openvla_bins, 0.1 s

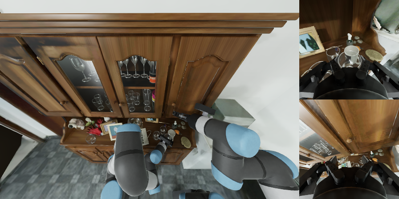R 185 94 504, -26 -7 96, 91 32 27, 85. L 178 371 825, 48 -10 87, 83 37 -42, 66. Camera 960, 0 -75 -66

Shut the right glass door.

128 128 128 128 128 128 255 106 123 114 129 138 136 77
